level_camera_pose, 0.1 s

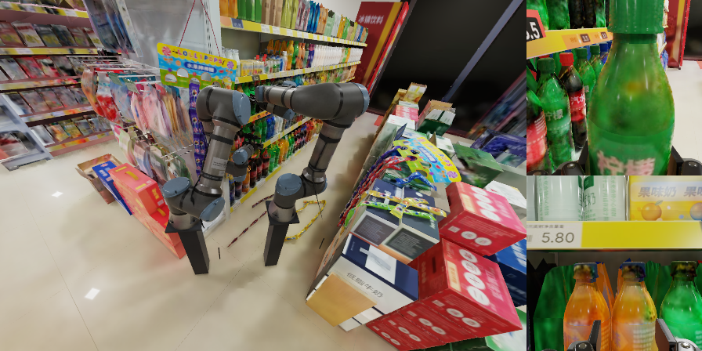R -66 310 1157, -81 -8 58, 59 1 81, 50. L 3 573 1042, 27 21 94, 96 0 -28, 62. Camera 1346, 6 63 77, 100 -9 0
R484578539419492558559501581050 L501643511527521594596500472062

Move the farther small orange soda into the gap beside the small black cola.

R481575543419492559559501581050 L501643511527521594596500472022
